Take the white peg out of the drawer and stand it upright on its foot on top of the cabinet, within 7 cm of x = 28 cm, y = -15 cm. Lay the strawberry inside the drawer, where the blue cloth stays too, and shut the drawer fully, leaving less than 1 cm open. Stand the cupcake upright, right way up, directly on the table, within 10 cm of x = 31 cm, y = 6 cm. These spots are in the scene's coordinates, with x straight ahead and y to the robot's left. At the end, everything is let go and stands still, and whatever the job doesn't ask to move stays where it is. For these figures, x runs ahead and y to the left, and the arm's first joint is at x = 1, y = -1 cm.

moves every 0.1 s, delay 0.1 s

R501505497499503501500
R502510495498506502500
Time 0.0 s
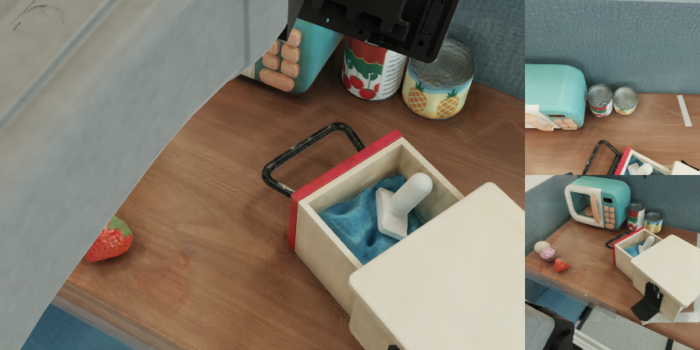C557 R521592340532569565589501455074

R503522489495513504487
R505533483493518505487
R505545478490523507487
R505551475489525508492
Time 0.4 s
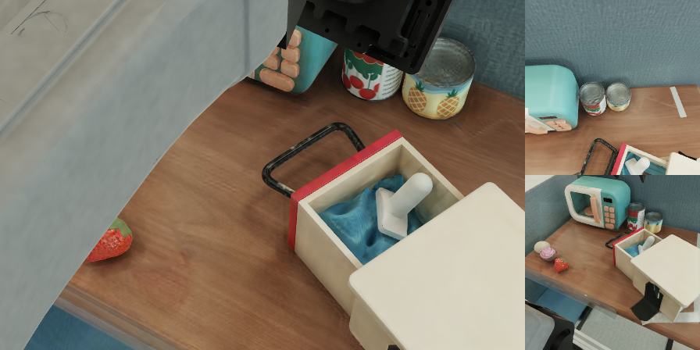C557 R523595337537571560584502446056

R505551474489526509487
R505552474488526509493
R504542480490520507500
R505543484490516506496
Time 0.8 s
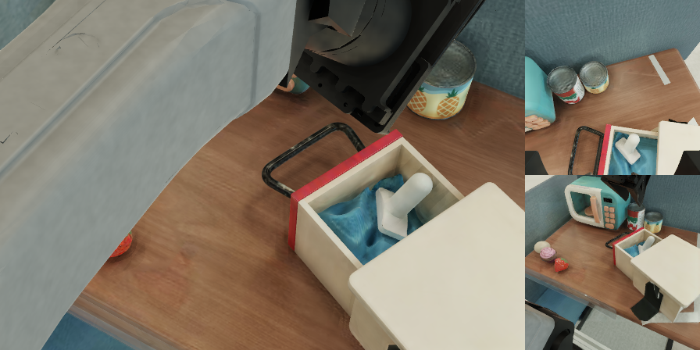C557 R524605331544577547569504428039

R506542486491513505492
R506543487491512505500
R506540487491511505500
R505535487492509505500
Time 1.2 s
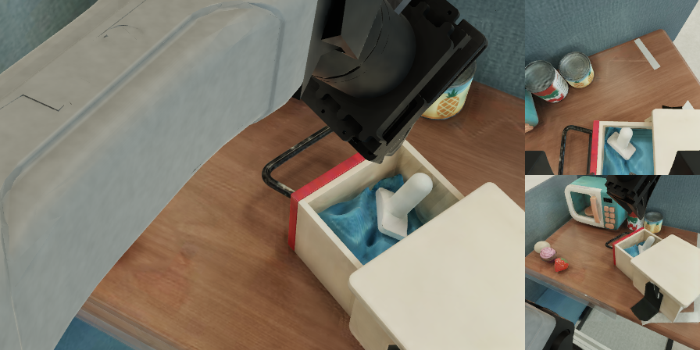C557 R525612329547580538560503420033

R505532490493506504500
R504530491494505503500
R503529491493503503500
R502529490493503503500
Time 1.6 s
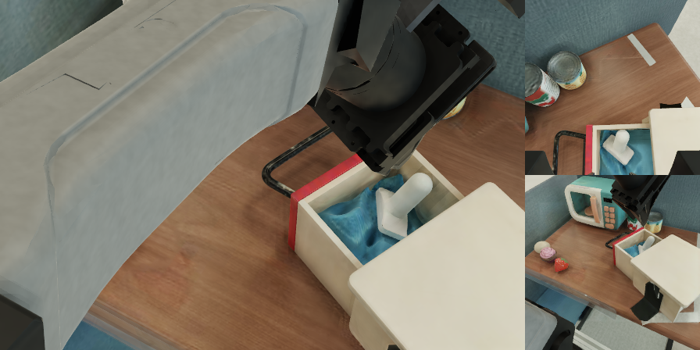C557 R527616330547580536557503418033

R503529491493503503500
R502529490493502503500
R501526489493502503500
R499524488493502503500
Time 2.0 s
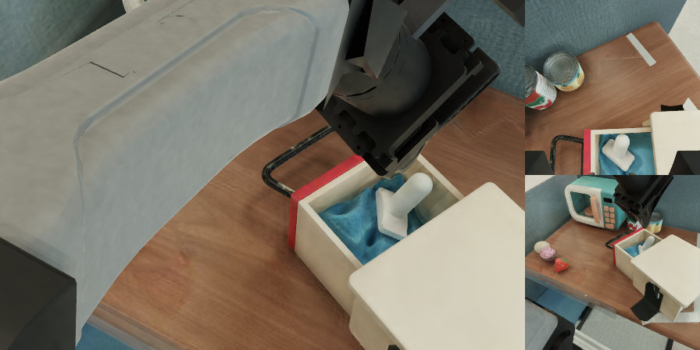C557 R528619330548581535556503417033

R499522489493502503500
R498522489493502503500
R498521489494502503500
R498520489494502503500
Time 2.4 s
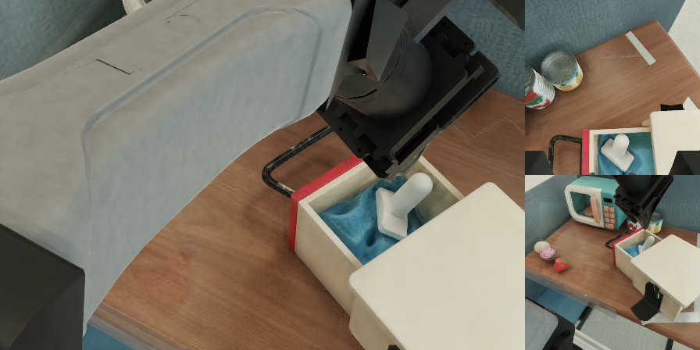C557 R528620330547581534556503417033

R499517490495501502500
R500510494497501501500
R500504497
hold
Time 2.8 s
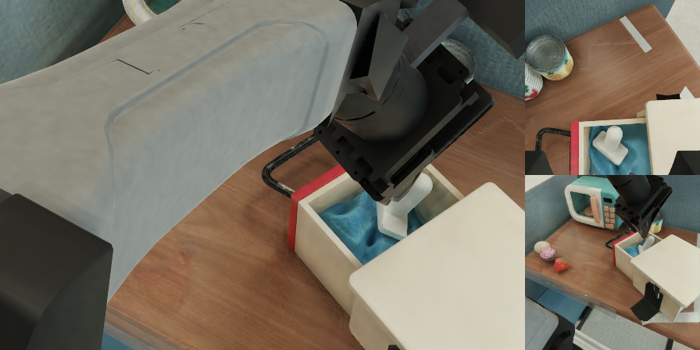C557 R528624327546584530555500416033

hold
R504507502500501500500
R509514505500502500500
R512522506499503501500
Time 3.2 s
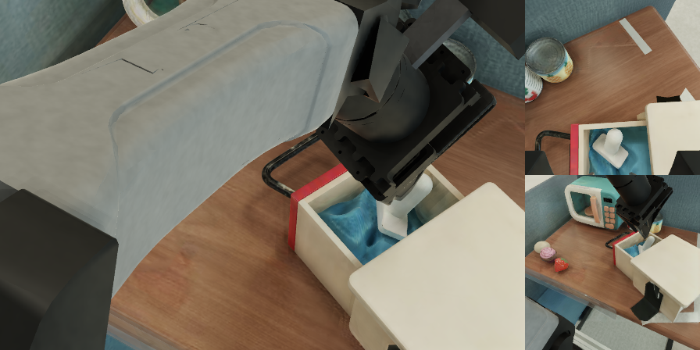C557 R529625328547583530554500416033

R513526505498503501500
R511523504
R509519504
R506513503
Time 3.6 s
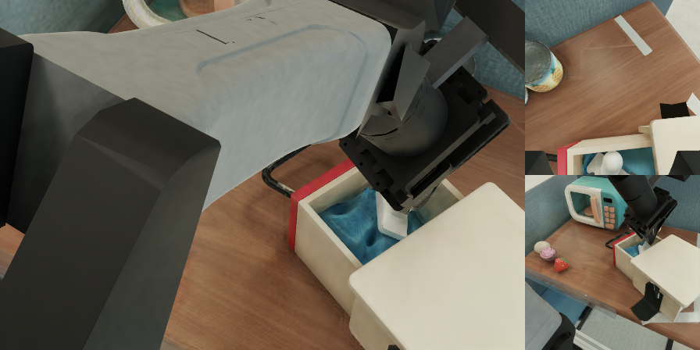C557 R533633330548583528551500414033

R504509502
R502506501
R501505501
R500503501500498501495
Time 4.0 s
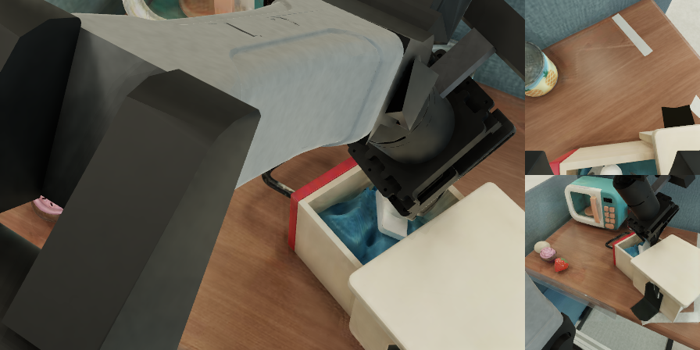C557 R535636331548583528550500413033

R500502500499498501495
R499502500500498501491
R498501501500498501491
R498501501500498501491
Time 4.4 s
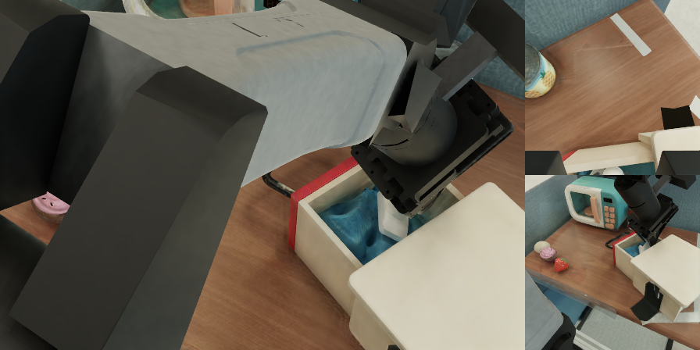C557 R536636331548583527550500413021

R498501501499498501491
R498501501499498501495
R499500501500498500492
R499500501500499500495
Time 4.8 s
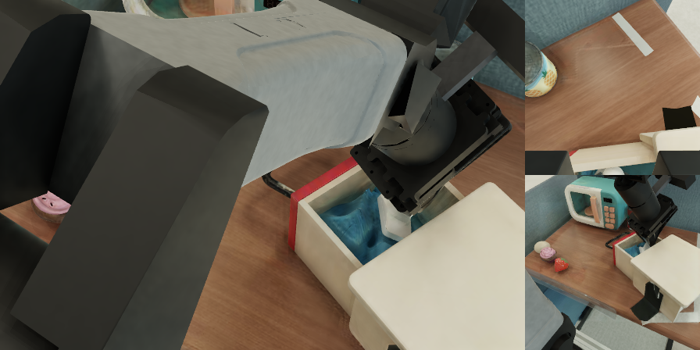C557 R535636331547583528551500414018

R499500500500499500495
R499493500500500500505
R499485500
R500468501
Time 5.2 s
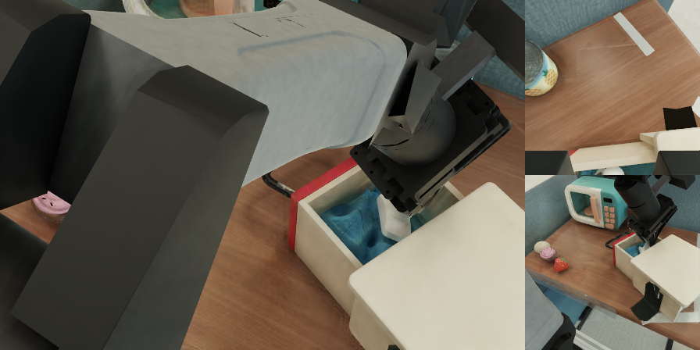C557 R535636331547584528551500414018

R501453503
R504440507505500497500
R507431512508500495500
R508436514509500494500
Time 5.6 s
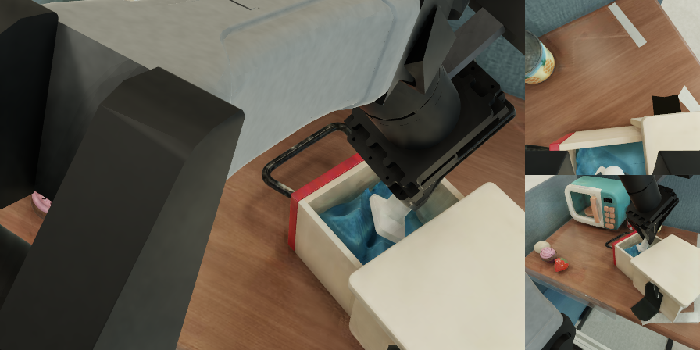C557 R533628328542588522551496414018

R507447512509500495500
R505464508507500496500
R504474506506500496500
R504478505506501496500
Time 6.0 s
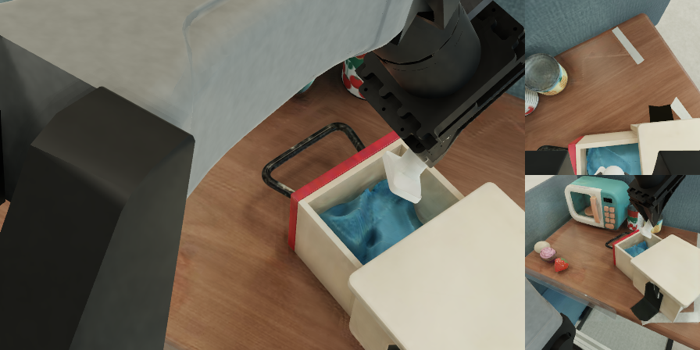C557 R534618330544587524552498415018

R504478505506501496500
R504478505506501496500
R504478505506501496500
R503480504505501497500
R502487503503501498500
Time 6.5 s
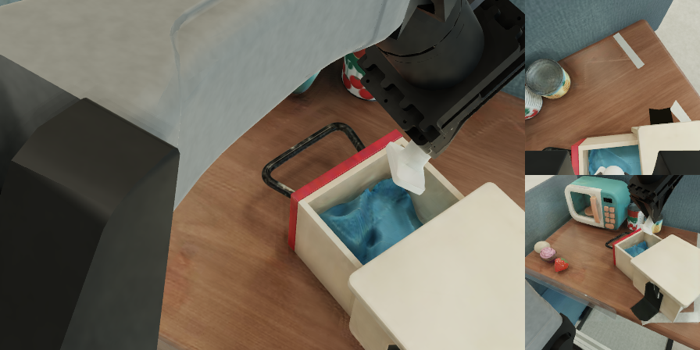C557 R535615331545585527552499415018

R501495501
hold
hold
hold
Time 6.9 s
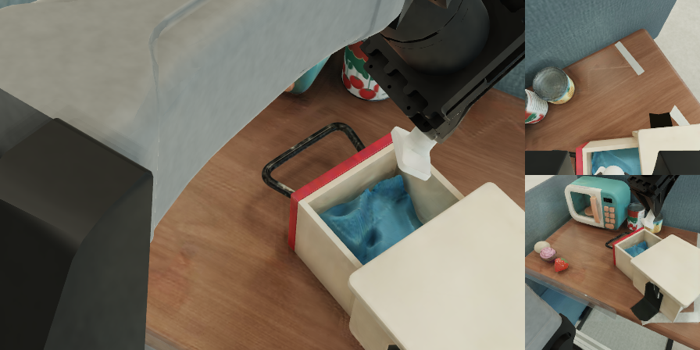C557 R535613332546584528552500415018

hold
R503501494502501497500
R506501489503500494500
R510503475506500489500
R512508462505500487500
R513512453504499485500
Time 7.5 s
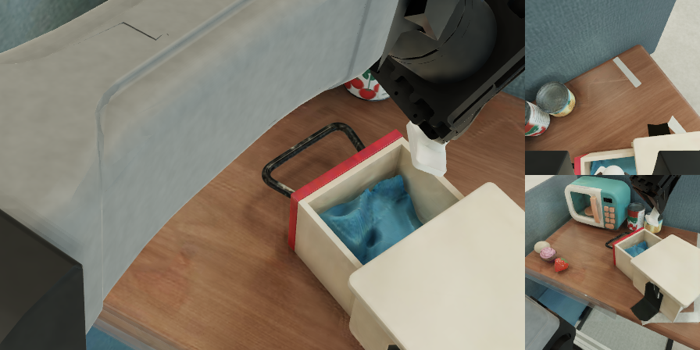C557 R538610329554576535550504414018

R513513452504498483500
R507514465500497489500
R504516469499496491500
R505516474501495491500
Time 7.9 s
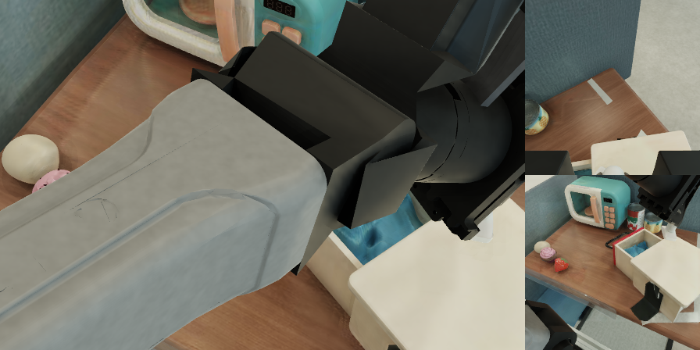C557 R543609316569561540548503412018

R503517473501496492500
R501520479500495494500
R499523486499494496500
R497526488498495498500
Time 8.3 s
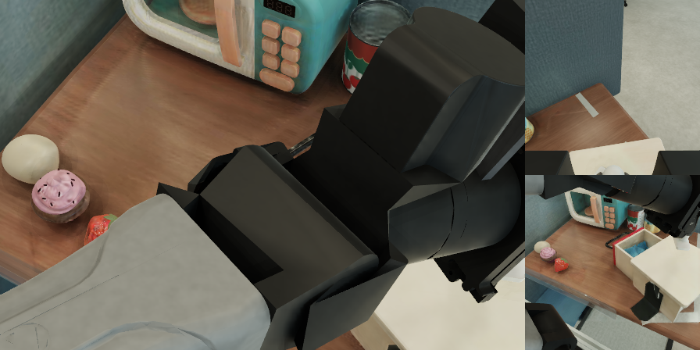C557 R547609308576549542547503412018

R495523492497495499500
R495522496497495500500
R496522498497496501500
R496524497497496502500
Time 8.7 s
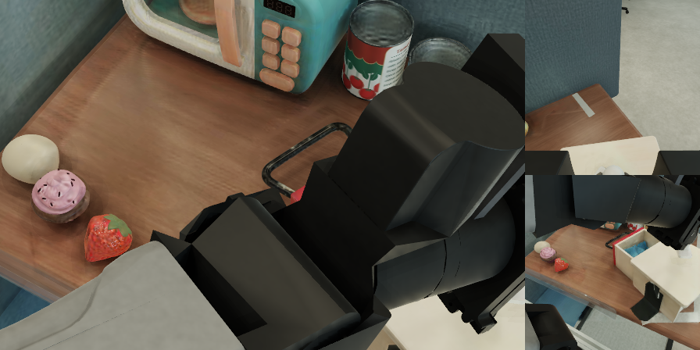C557 R547612306577546544549502413018

R495525496497497502500
R495525497497497502500
R494524498497497502500
R495520498497497502500
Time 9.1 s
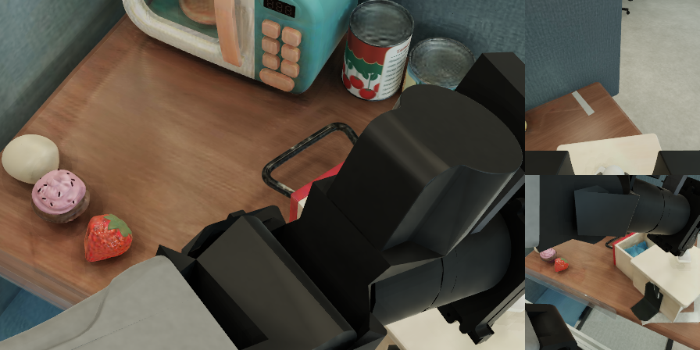C557 R547614306577546544549502413018

R495519497496497502500
R495517498496497502500
R495517498497498502500
R495517498497498502500
